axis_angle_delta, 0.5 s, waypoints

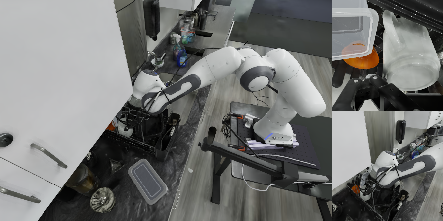R 827 248 338, 41 36 -84, -64 77 2, 76. Camera 479 675 1067, 15 -62 -77, -97 -24 0

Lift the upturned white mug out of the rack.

position: -1.3 -3.6 8.4; rotation: -0.07 -0.96 0.28 29.3; gripper: 3.5
